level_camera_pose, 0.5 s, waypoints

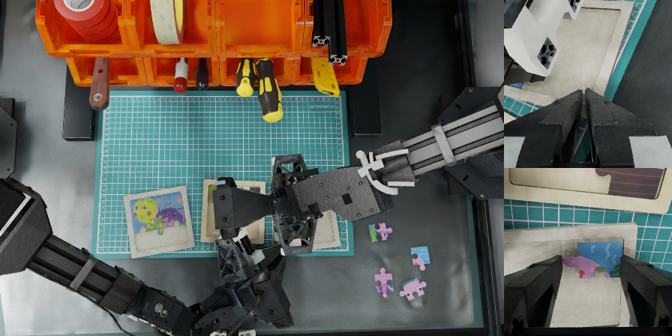R 84 767 78, 0 100 5, -9 -5 99, 39. L 73 771 6, 68 52 52, 44 28 -86, 0. Camera 790, 3 98 19, 100 -3 0
R521692270500600505491495599039 L518693252568552552544528414000

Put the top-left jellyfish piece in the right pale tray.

R521692270501600506491495599036 L518694252567553551543528414000
